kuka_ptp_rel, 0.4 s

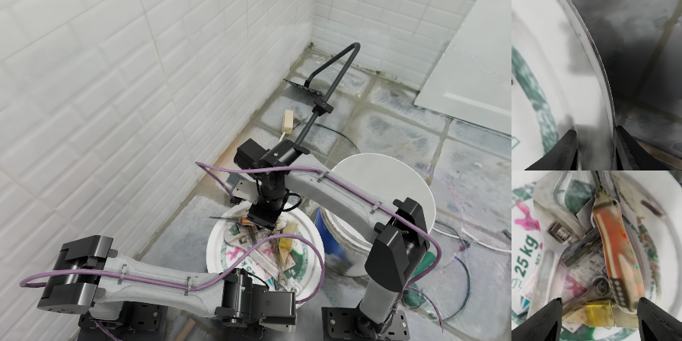R joints 49 103 94 -78 -7 -19, 210 -40 367, -7 11 -99, 92 -37 -10, 51. L joints -91 98 69 -51 -6 8, 10 -30 288, 10 -17 -98, -98 14 -13, 23. Camera -108 -19 1077, 55 1 -84, 4 -100 2

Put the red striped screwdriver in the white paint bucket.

R: PTP_REL {A1 0.68, A2 2.41, A3 2.77, A4 0.36, A5 0.11, A6 -4.70}
R: GRIP(50.3)
L: PTP_REL {A1 -0.09, A2 -0.21, A3 0.00, A4 0.02, A5 -0.03, A6 -0.10}
L: GRIP(0.0)
